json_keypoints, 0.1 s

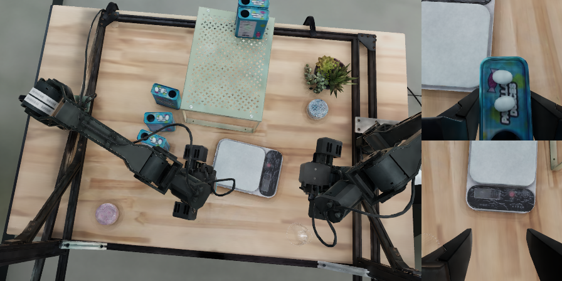R -142 -219 192, 8 39 -92, 99 -10 4, 46. L -176 36 120, -3 -50 -87, -100 9 -2, 35. Camera -238 21 1010, 21 1 -98, 8 -100 1
{"right": {"points": [-150.8, -265.9, 301.6, -174.3, -215.9, 190.2, -109.2, -222.1, 192.9]}, "left": {"points": [-172.6, 95.3, 224.1, -203.2, 38.1, 119.5, -148.1, 33.3, 120.6]}}

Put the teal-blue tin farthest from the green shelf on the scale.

{"right": {"points": [-150.6, -266.1, 301.4, -173.6, -216.1, 190.0, -109.3, -222.3, 192.7]}, "left": {"points": [-167.4, 83.0, 224.7, -191.9, 24.7, 120.4, -148.1, 20.7, 121.6]}}
